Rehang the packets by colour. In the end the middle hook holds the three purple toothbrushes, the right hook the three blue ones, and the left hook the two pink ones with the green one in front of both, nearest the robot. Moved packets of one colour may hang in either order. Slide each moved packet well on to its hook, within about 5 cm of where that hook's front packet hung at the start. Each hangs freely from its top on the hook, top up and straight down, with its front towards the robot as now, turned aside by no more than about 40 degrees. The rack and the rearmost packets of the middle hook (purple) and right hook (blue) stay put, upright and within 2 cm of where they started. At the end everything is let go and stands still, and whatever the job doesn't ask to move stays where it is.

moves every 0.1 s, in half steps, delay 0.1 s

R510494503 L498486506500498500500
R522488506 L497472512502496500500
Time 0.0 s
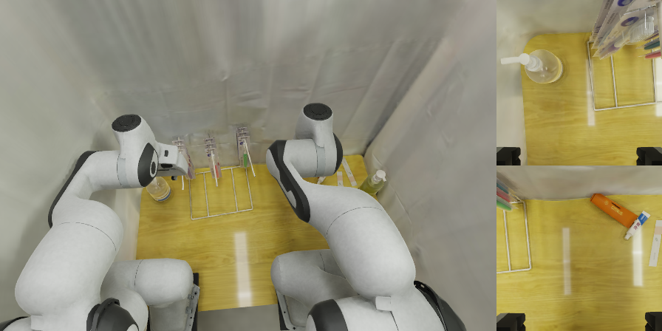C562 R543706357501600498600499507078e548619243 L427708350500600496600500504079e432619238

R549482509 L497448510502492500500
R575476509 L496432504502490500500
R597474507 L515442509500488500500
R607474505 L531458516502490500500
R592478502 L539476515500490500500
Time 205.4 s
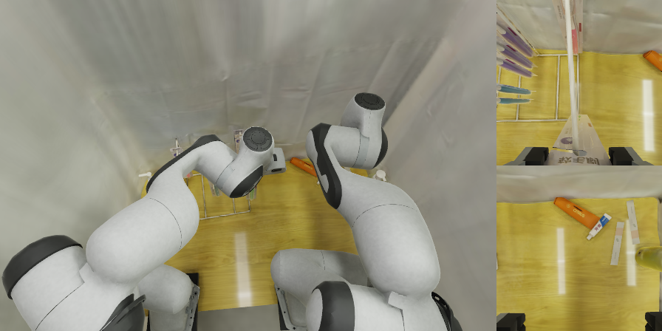C562 R572699359501600498600500507078e547619245 L503707350496599516599502514041e436615254

L504498436
L492500438
L482500441
L450502449
L425500457
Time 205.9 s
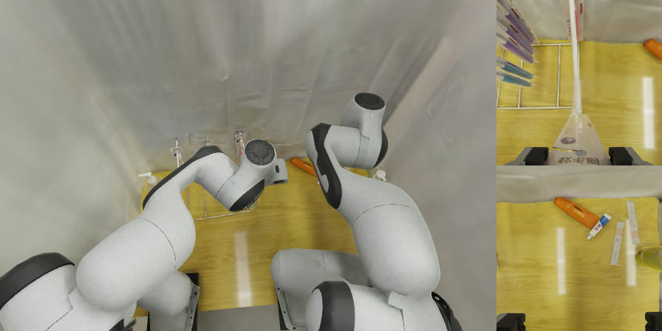C562 R572699359501600498600500507078e547619245 L503707341495599516599502514041e432617246

L428500467
L418496472500500494500
L412496474500502494500
L410496474500504494500
L412498476499504492500
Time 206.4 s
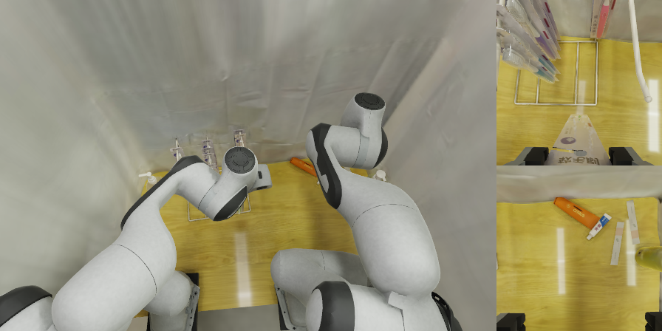C562 R572699359501600498600500507078e547619245 L488707337494599516599503517041e426621235

L422498477499504492500
L436500478499504492500
L451500487500504494500
L462500495500504494500
L468502502500504496500
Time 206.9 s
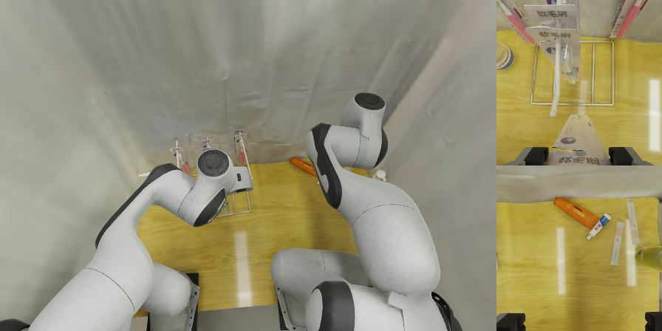C562 R572699359501600498600500507078e547619245 L477707335495599516599502517041e421625227

L476502504500504496500
L481502509
L483500515
L483500517
L485500519
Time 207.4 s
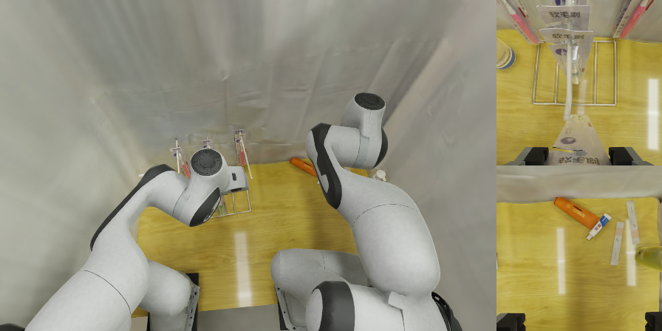C562 R572699359501600498600500507078e547619245 L474707336496599515599501517041e421626226

L487500521
L489500521
L489498521
L491500519e520496503
L493500519e520496503
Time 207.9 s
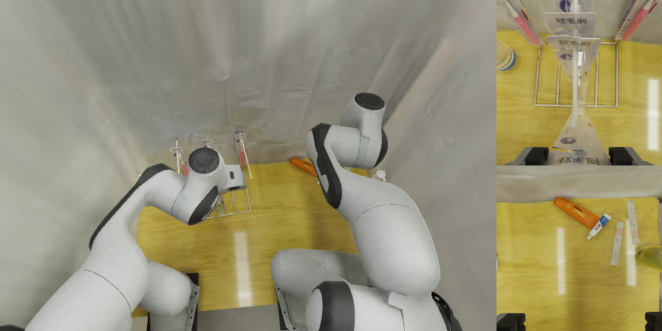C562 R572699359501600498600500507078e547619245 L473707337496599515598501517041e421626226

L495500516
L499500514
L501500514
L501500512
L501500510
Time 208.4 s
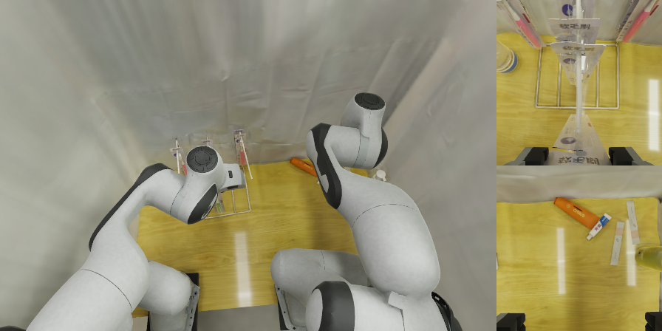C562 R572699359501600498600500507078e547619245 L472707338496599516599501516041e422626226

L503502508
L504502504
L506502502
L506502500
L504502502
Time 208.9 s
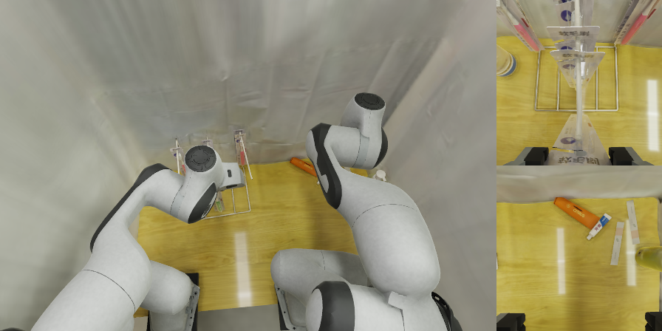C562 R572699359501600498600500507078e547619245 L472707339497599516599500515041e424626226

L504502502
hold
hold
hold
hold
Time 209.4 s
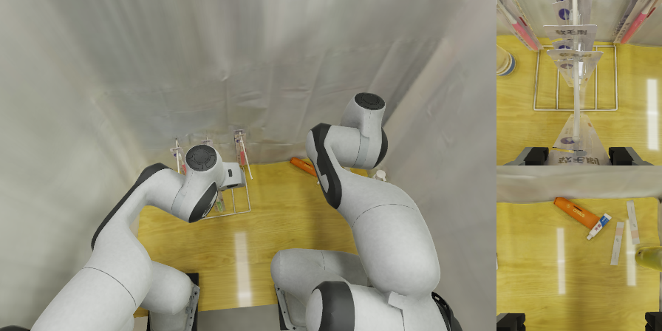C562 R572699359501600498600500507078e547619245 L472707339497599516599500515041e424626227

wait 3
L500500502
L500502506
L501502510
L499502512
L499502514
L497500514
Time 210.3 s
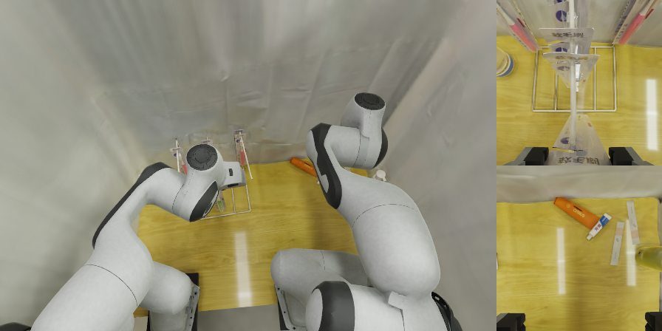C562 R572699359501600498600500507078e547619245 L473707340498599516599500515041e424625228

L491500517
L487498515
L489498513
L489498509
L492498507
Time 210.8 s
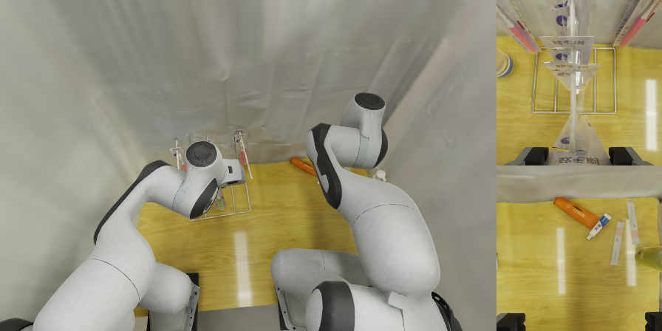C562 R572699359501600498600500507078e547619245 L473707342498599516599499516041e425624229

L492500507
L492500507
L492500507
L492500505
L494500504
L496498502
hold
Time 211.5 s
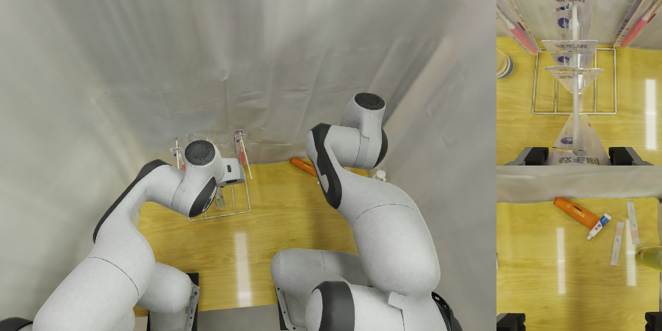C562 R572699359501600498600500507078e547619245 L472707342498599515599499516041e425624230

hold
hold
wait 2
L500504506
L501506514500502500500
L500506524
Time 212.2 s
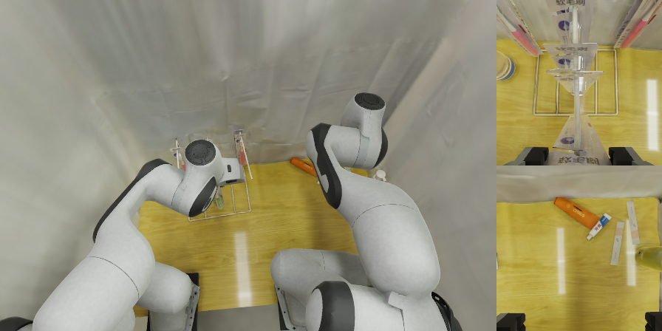C562 R572699359501600498600500507078e547619245 L472707343497599516599500515041e426623231

L500506530
L498504530
L500504522
L497504518
L495502516
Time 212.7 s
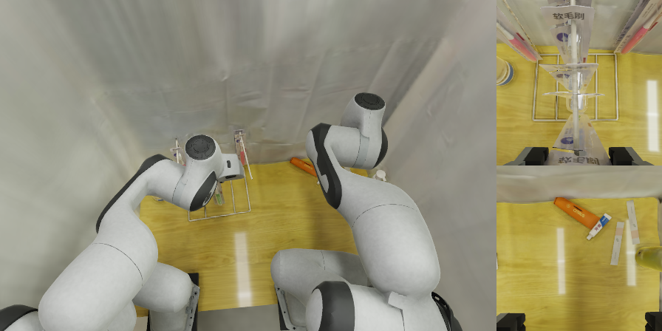C562 R572699359501600498600500507078e547619245 L471708347497599516599500515041e427621234

L495502512
L493502513
L491502513
L493500511
L496500506
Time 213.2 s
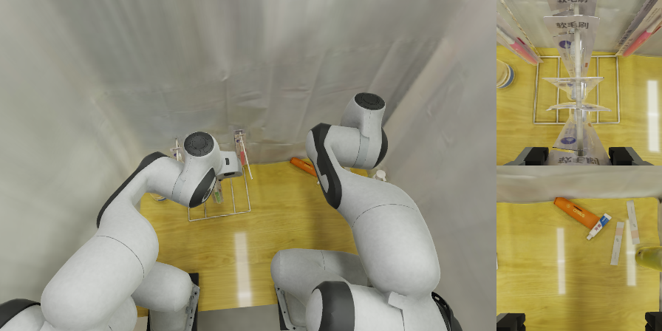C562 R572699359501600498600500507078e547619245 L470708349497599516599500515041e428620236

hold
hold
hold
hold
L500500502500500500533
L500500500500500500533
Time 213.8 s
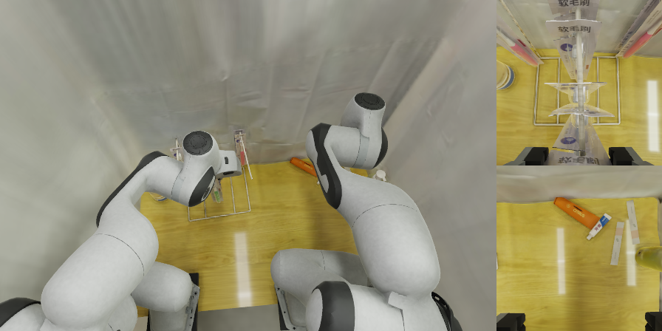C562 R572699359501600498600500507078e547619245 L470708350498599516599500514051e428620237

L502486502502500500523
L504472506504500502500
L504450500508500501500
L503432490510500503500
L512440501510498503500
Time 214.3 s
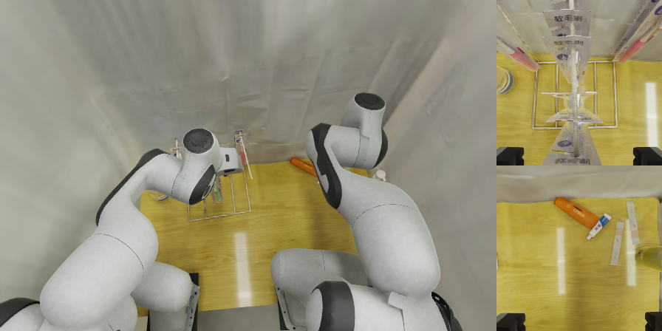C562 R572699359501600498600500507078e547619245 L471704352498598518599499513074e429620237

L521450513510498503500
L532470534510496503500
L542486551506494504500
L549498565504494504500
L555504578502494502500
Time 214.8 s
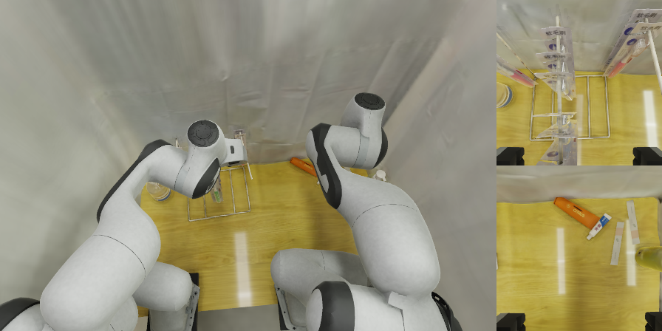C562 R572699359501600498600500507078e547619245 L476697358497597525599500512074e431619240

L558506586502494502500
L560506590502494500500
L551504573500494500500
L551500571500494500500
L551498573502494500500
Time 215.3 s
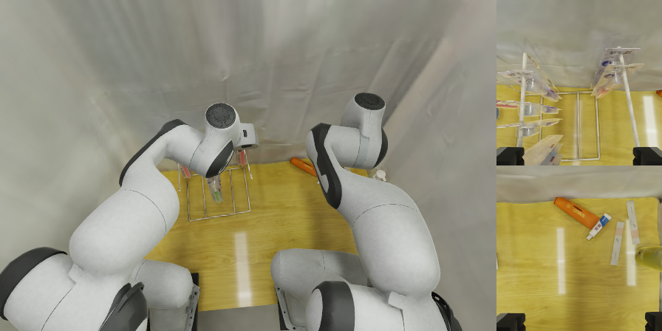C562 R572699359501600498600500507078e547619245 L484698373497596526599500512074e437614257

L555494576504494500500
L555498576504494500500
L555504574504494500500
L542520557502494500500
L531534540502494498500
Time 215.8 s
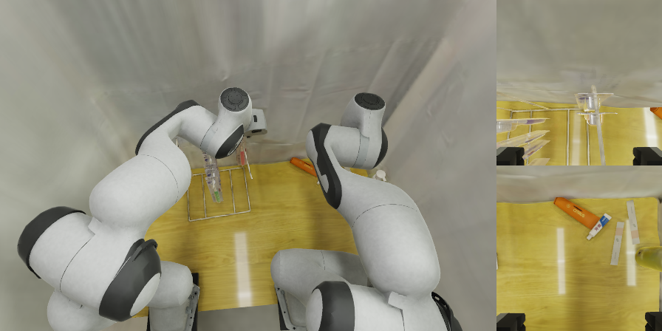C562 R572699359501600498600500507078e547619245 L491699387495596528599501512074e439613272

L521528521502494498500
L515528511502494498500
L512522505502494500500
L510518503502494500500
L512516503
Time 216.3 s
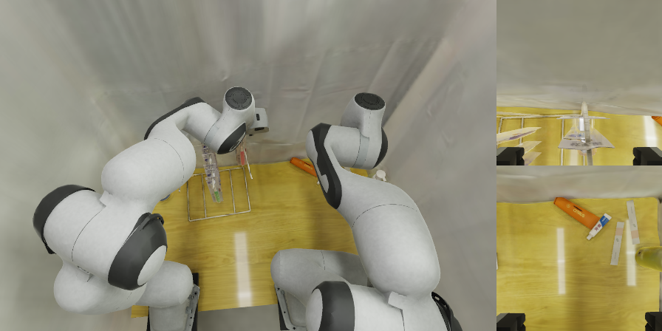C562 R572699359501600498600500507078e547619245 L492706391496596528599501513074e440614280

L512514503
L512510503
L512508503
L512506503
L512504503
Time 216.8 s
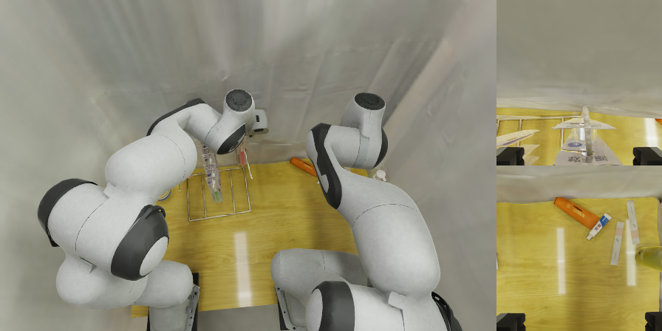C562 R572699359501600498600500507078e547619245 L492709393496596527599501513074e440615284

L512502503
L512498501
L512496499
L512494497
L512494495
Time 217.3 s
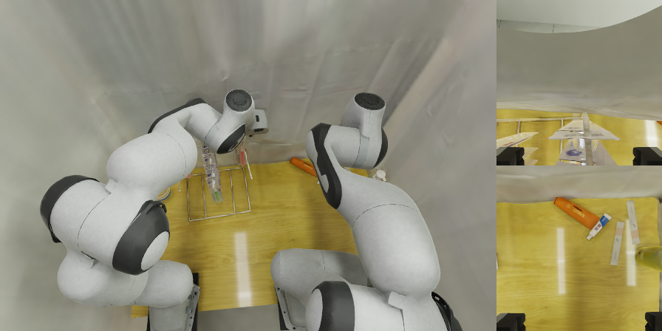C562 R572699359501600498600500507078e547619245 L492710394496596527599501513074e440615285

L512494495
L508494495
L502496498
L498498498
L496498498
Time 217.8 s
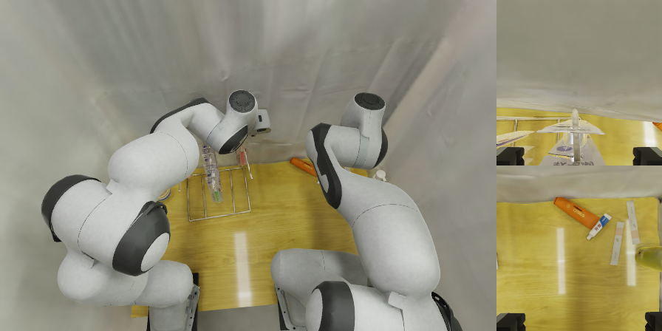C562 R572699359501600498600500507078e547619245 L494709393496596528599500515074e441615285

L496498498
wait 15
L498502496
L500502496
L500502496500502500495
L500502498500502500495
L500500498500502500495
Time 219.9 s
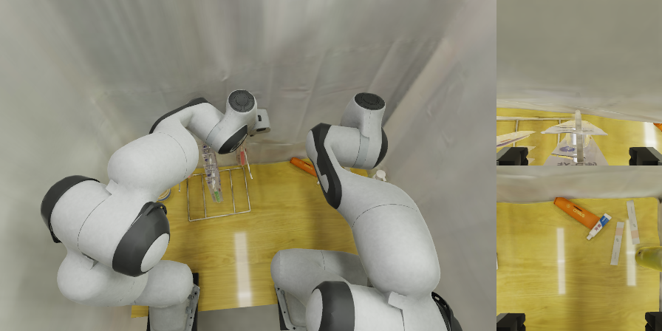C562 R572699359501600498600500507078e547619245 L493709393495596528599500515066e441615285

L500500500500502500495
L500500500500502500495
L502500500500500500495
L502500500500500500495
L502500500500500500495
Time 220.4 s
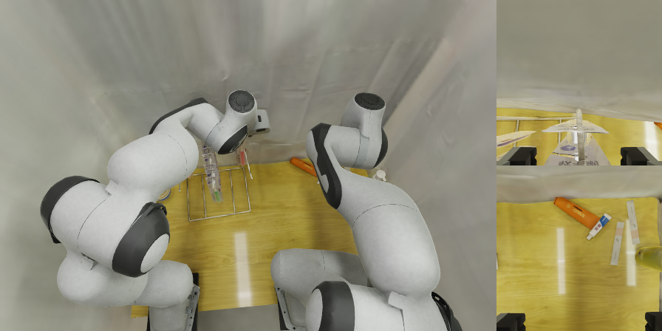C562 R572699359501600498600500507078e547619245 L493709393495596528599500515046e441615284

L502500500500500500495
L500500500500500500495
L500500500500500500495
L500500500500500500495
L500500500500500500495
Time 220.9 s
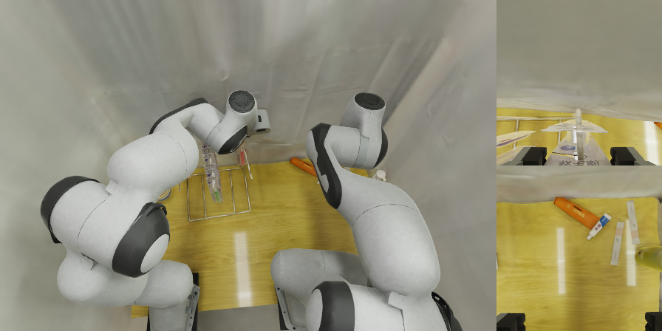C562 R572699359501600498600500507078e547619245 L493709393495596528599500515041e441615284

L500500500500500500495
L500500500500500500495
L500500500500500500495
L502494504500500500507
L502486506
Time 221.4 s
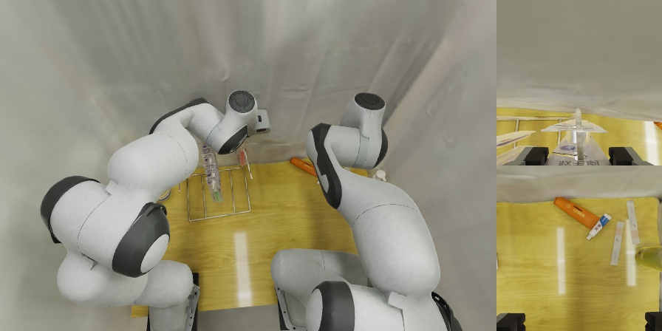C562 R572699359501600498600500507078e547619245 L493709393495596528599500515041e441615284

L500486502
L496488500
L497492488
L498494476
L503498462
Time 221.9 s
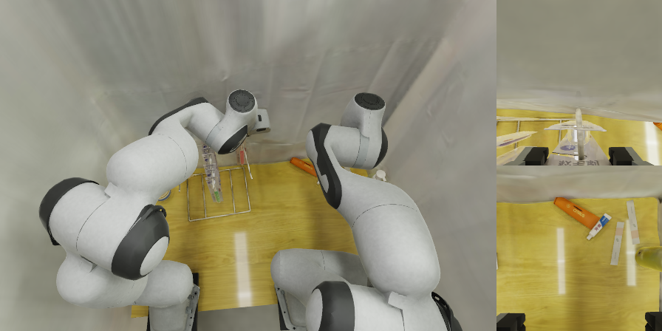C562 R572699359501600498600500507078e547619245 L493708392495595529599501514041e441614282

L507498451
L508496445
L510496443
L510496443
L512496443
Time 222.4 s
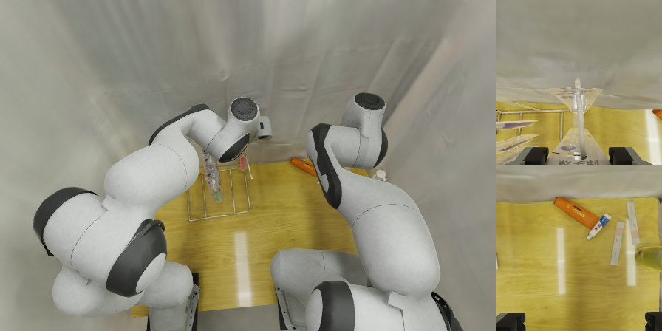C562 R572699359501600498600500507078e547619245 L494708384494595529599502513041e441614276

L512496443500496496500
L512496443500494496500
L512496443500494496500
L514496443500494496500
L514496443500494496500
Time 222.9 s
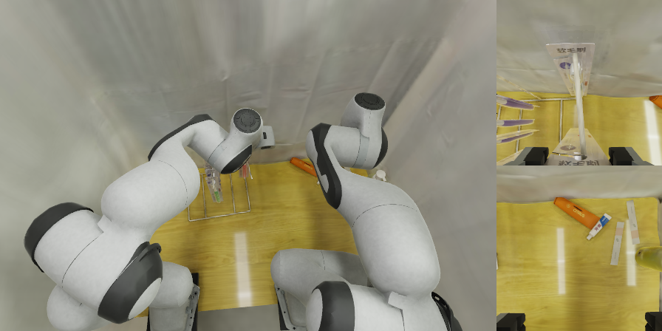C562 R572699359501600498600500507078e547619245 L496708375495595529599502512041e440613268

L514496443500492496500
L512496443498492496500
L512496445498492496500
L512496445498492496500
L514496445500494496500
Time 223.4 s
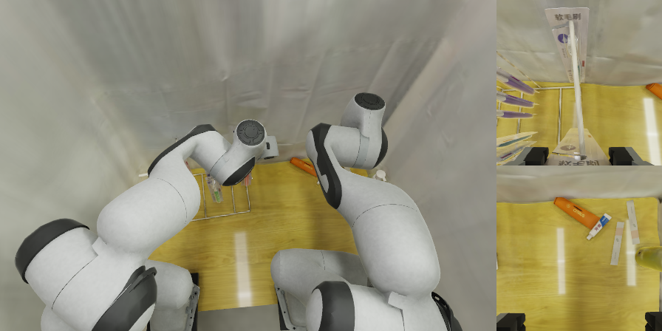C562 R572699359501600498600500507078e547619245 L499707366495596529599502512041e439614261

L514496443500494496500
L514496443500494496500
L514494443500492496500
L514494443500492496500
L514494443500492496500
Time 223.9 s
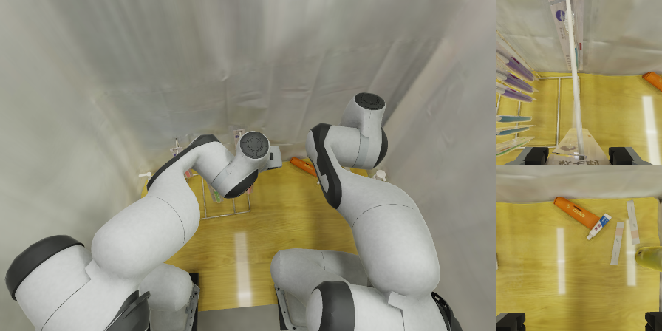C562 R572699359501600498600500507078e547619245 L501707357495595529599502512041e437615254

L512494443500494496500
L512494443500494496500
L512494443500494496500
L510496441500492498500
L510496439500492498500
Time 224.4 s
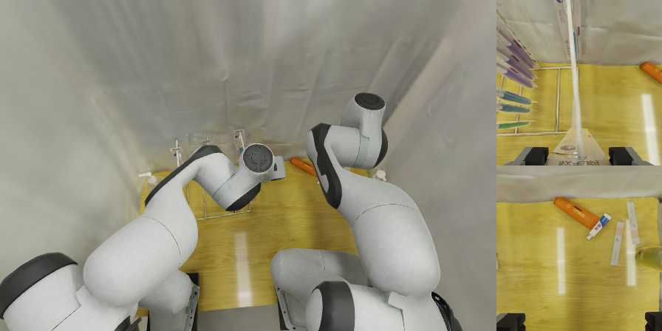C562 R572699359501600498600500507078e547619245 L503707348495595529599502512041e435616247

L496498442498494496500
L482498447496494496500
L451496457496494494500
L425494465494494494500
L422492473494496494500
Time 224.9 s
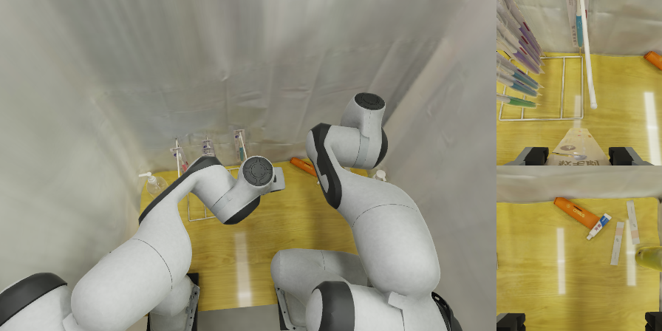C562 R572699359501600498600500507078e547619245 L498707340494596527599503514041e430619239

L414490476494498494500
L414488476493500492500
L410488476491500493500
L430488479493500492500
L430488479491500493500
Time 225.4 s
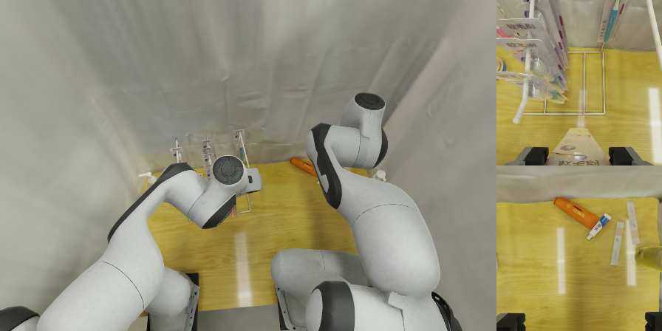C562 R572699359501600498600500507078e547619245 L481706337494597523599503515041e422624229

L428490479491502493500
L418490480487502493500
L433490485491502493500
L427490487489500493500
L419492489486500495500
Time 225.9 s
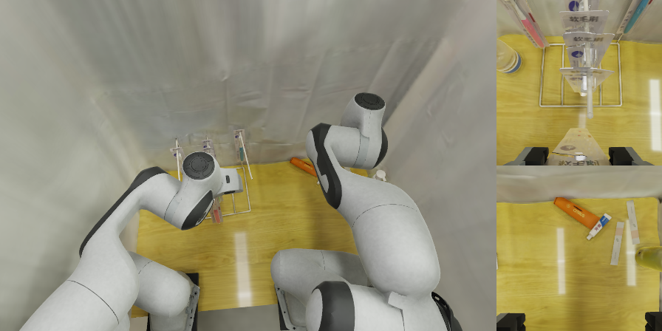C562 R572699359501600498600500507078e547619245 L468706334497599516599501515041e416630222

L405492490484500495500
L424492497488500497500e514522469
L430494497490500497500e518518473
L435498494490500499500
L437498494490500499500
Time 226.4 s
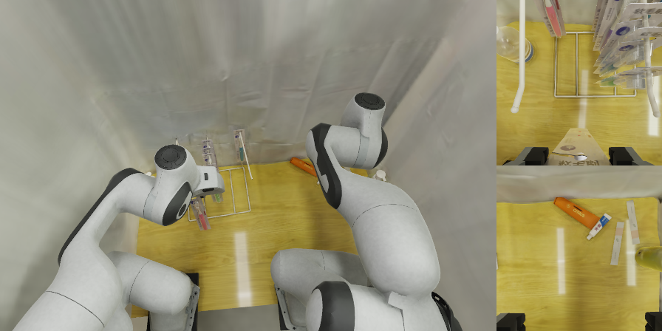C562 R572699359501600498600500507078e547619245 L455706332499600506599500514041e416634218

L452498497494498498500
L460498505
L464498508
L467498510500500500500
L473498510
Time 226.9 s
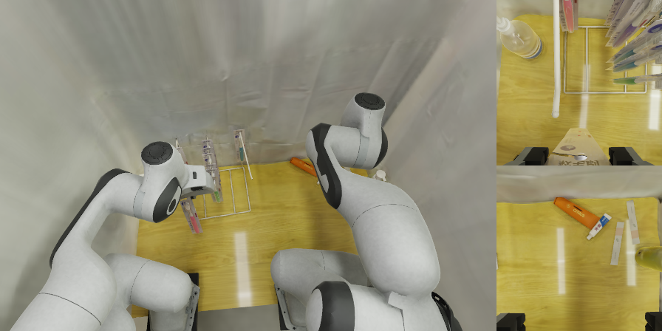C562 R572699359501600498600500507078e547619245 L448706332500600503599500515041e417634217

L477498514
L481498517
L483498519502500502500
L486498523
L488498527
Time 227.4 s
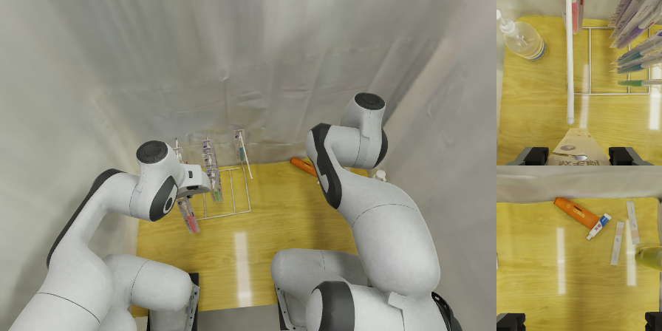C562 R572699359501600498600500507078e547619245 L446706333500600503599500515041e418634217

L488498529504500502500
L490498529
L490498525
L492500523
L491500521
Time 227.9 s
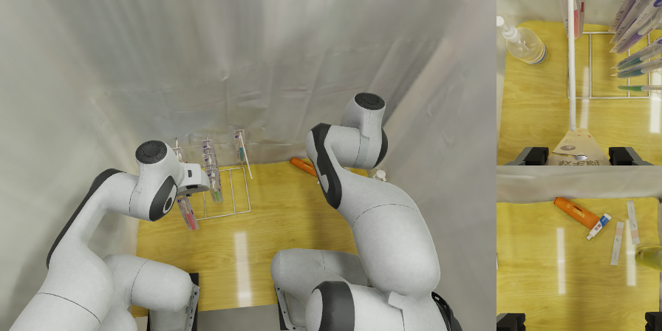C562 R572699359501600498600500507078e547619245 L446706334499600505599500515041e418634217

L491500521
L491500521
L493502519
L495500514
L499498510
L500496506
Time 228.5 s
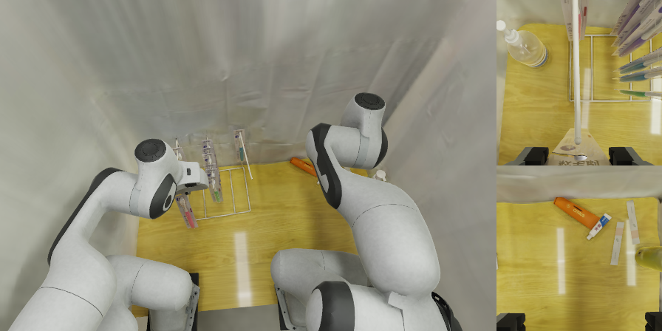C562 R572699359501600498600500507078e547619245 L445707337499600505599500515041e420632218

L502496502
hold
L502498496
L502498496
L502498496
L502498496
L502498496
L502498496
L502498496
L502498496
L502498496
L502498496
L502498496
L502498496
L502500496
L500500496
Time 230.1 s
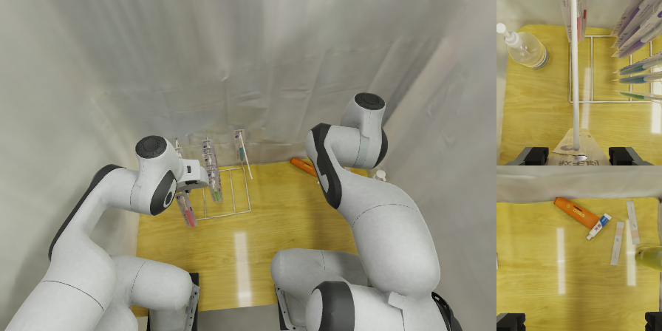C562 R572699359501600498600500507078e547619245 L445706338499600505599500515041e420631220

L500500496
L500502496
L500502496
L500504498
L500504498
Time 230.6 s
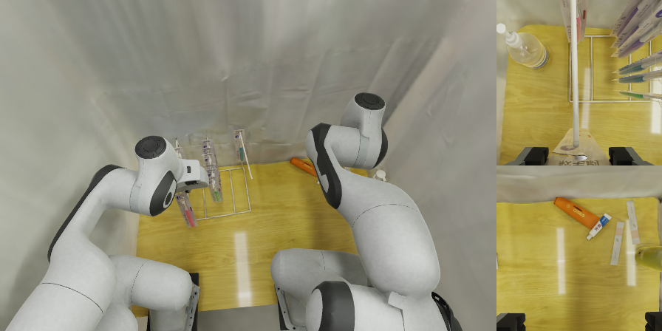C562 R572699359501600498600500507078e547619245 L445706337499600505599500515041e420631219

L500504498
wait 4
L500500506
L499502508
L499502512502500500500
L497502516
L497502518504500500500
L495504520
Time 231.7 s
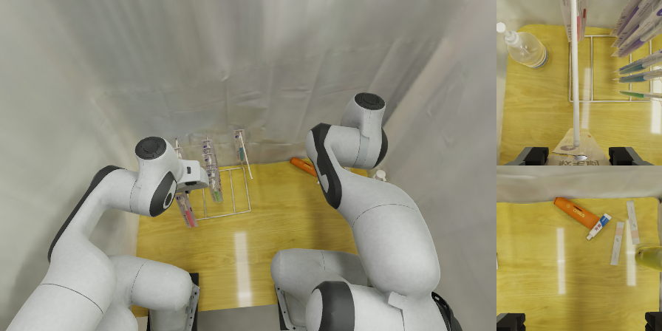C562 R572699359501600498600500507078e547619245 L445706337499600505599500515041e420632219

L496504522
L494504522502500502500
L495506520
L495506518
L495508518
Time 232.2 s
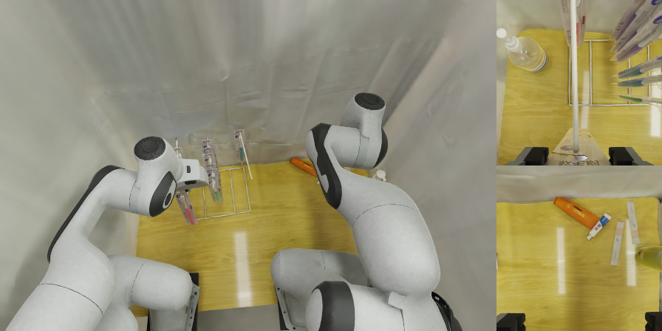C562 R572699359501600498600500507078e547619245 L445705338499600507599500515041e420631219

L495508516
L495508516
L495508514
L497508512
L497504510
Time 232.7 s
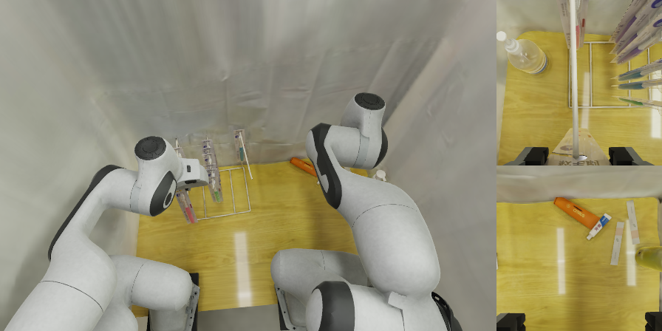C562 R572699359501600498600500507078e547619245 L445706339499600508599500514041e420631220

L497500508
L498494504
L498494502
L500494500
L500494500
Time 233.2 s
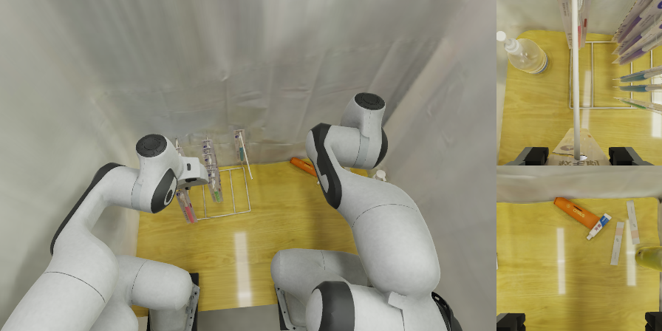C562 R572699359501600498600500507078e547619245 L444707341498600507599500515041e421629222

L500496498
hold
hold
hold
hold
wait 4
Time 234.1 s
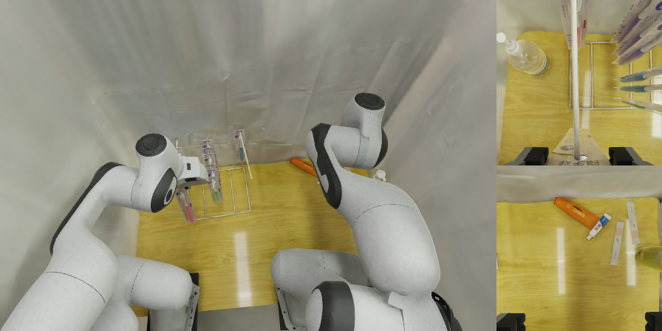C562 R572699359501600498600500507078e547619245 L444706341498600507599501515041e421629222

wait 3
L500500502
L498500506504500500500
L499502508
L497504510
L496508522506500500500
L494514534510500499500
L493518545510500501500
L492526553510500501500
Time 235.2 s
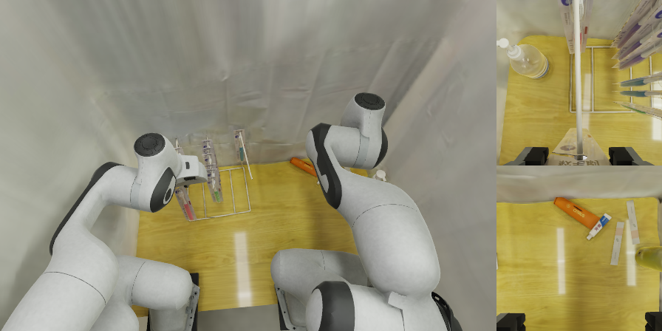C562 R572699359501600498600500507078e547619245 L443706343498599511599500515041e422628224

L492528557508500501500
L494528561508500501500
L494522563506500500500
L495516567508500499500
L493516567506500500500
